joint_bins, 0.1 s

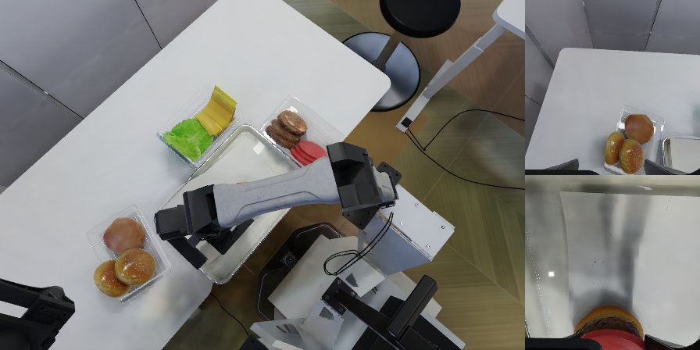R joints 51 122 106 -74 1 -37, 262 -17 59, 2 -1 -100, 100 -3 2, 73. L joints 1 85 106 -65 0 -1, 347 300 297, 72 2 -69, 3 -100 0, 74. Camera 153 5 765, 15 -18 -97, -77 -64 0

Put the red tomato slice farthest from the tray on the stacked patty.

128 129 129 128 128 128 255 128 128 128 128 128 128 255
